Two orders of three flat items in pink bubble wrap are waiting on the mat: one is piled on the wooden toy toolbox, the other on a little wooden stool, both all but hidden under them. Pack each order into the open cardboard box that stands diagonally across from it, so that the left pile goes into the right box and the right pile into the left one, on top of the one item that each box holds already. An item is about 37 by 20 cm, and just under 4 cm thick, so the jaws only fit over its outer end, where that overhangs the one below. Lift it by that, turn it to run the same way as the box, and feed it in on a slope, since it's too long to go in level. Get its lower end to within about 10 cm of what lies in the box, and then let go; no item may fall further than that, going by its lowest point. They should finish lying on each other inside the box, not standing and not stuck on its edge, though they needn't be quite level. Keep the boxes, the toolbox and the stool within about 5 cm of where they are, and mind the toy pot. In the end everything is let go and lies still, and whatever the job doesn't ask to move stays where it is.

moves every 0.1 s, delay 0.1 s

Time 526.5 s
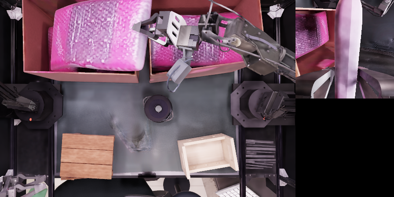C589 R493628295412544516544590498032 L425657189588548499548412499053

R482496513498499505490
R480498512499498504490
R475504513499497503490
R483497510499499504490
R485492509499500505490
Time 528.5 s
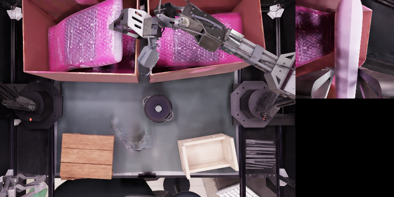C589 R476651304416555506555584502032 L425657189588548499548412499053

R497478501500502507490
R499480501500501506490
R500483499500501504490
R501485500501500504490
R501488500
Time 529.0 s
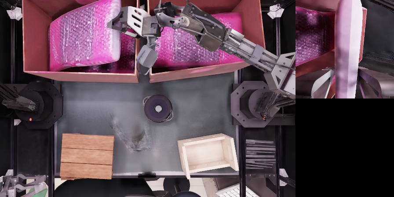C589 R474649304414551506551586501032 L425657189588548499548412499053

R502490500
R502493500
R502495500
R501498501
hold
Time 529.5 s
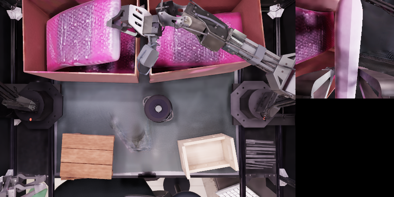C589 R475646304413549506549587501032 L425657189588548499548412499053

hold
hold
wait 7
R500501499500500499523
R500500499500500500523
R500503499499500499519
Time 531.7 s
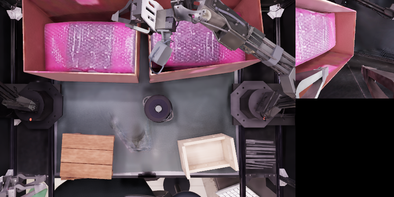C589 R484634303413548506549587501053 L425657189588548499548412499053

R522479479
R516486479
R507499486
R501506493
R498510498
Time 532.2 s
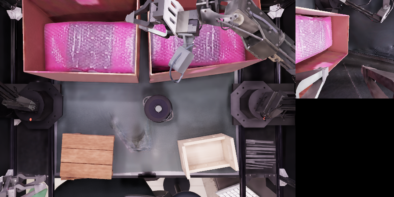C589 R492623297412547508548588502053 L425657189588548499548412499053

R497511498
R497511498
R497510498
R497507499
R498506500
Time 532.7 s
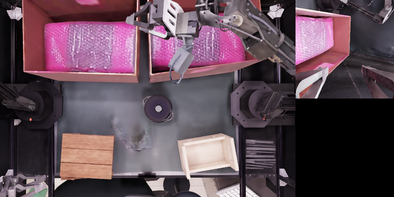C589 R492624296413548507549587501053 L425657189588548499548412499053

R498505501
R499503501
hold
hold
hold
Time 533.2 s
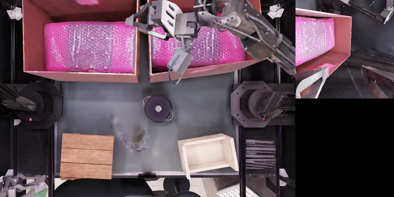C589 R492625296413549507549587501053 L425657189588548499548412499053

hold
hold
hold
hold
hold
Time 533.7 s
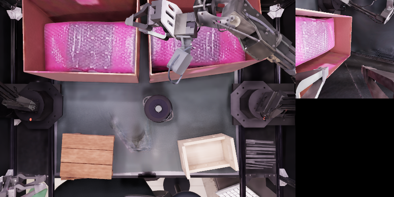C589 R492625296413549507549587501053 L425657189588548499548412499053

hold
hold
hold
hold
hold
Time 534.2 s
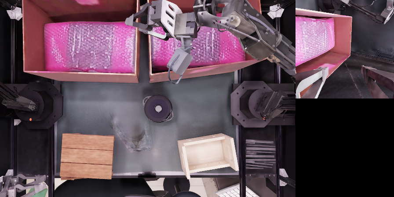C589 R492625296413549507549587501053 L425657189588548499548412499053

done
